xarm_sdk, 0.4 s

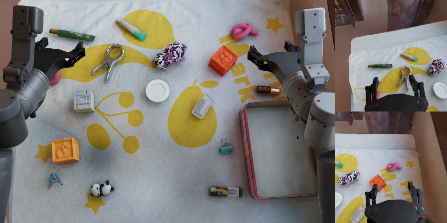R 466 -236 206, 79 8 -60, 12 -99 2, 72. L 472 220 206, 80 -13 -58, -14 -99 3, 72. Camera 154 9 846, 25 -3 -97, -1 -100 2
right.set_servo_cartesian([465.9, -235.8, 205.9, 177.9, -52.9, 8.5])
right.set_gripper_position(850)
left.set_servo_cartesian([472.2, 220.5, 205.7, 177.2, -54.3, -6.0])
left.set_gripper_position(850)

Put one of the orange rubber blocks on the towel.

right.set_servo_cartesian([484.5, -216.0, 196.4, 178.4, -50.3, 8.0])
left.set_servo_cartesian([448.6, 228.1, 192.7, 179.3, -53.0, -15.7])
